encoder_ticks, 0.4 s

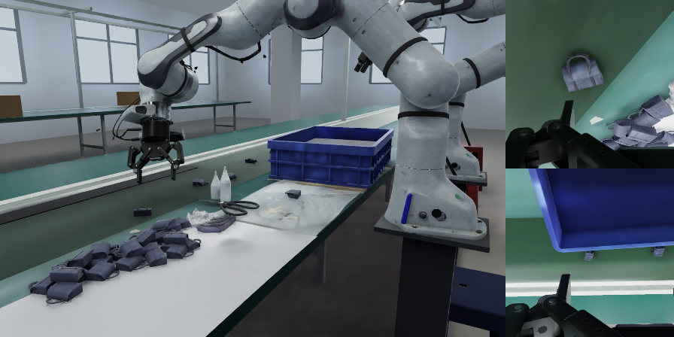R joints -3 -62 -9 -161 -3 127 -9, 351 -366 392, 49 1 -87, 0 100 1, 88. L joints 12 44 3 -83 25 112 -116, 615 574 83, -30 36 -88, -87 -49 10, 88. Camera -114 1270 335, 51 -83 -22, -85 -52 0
2009,1339,1946,220,2011,3498,1943,88,2188,2549,2085,1106,2332,3322,723,88

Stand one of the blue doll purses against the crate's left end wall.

2009,1339,1946,220,2011,3498,1943,88,2164,2758,2126,1403,2327,3186,609,88
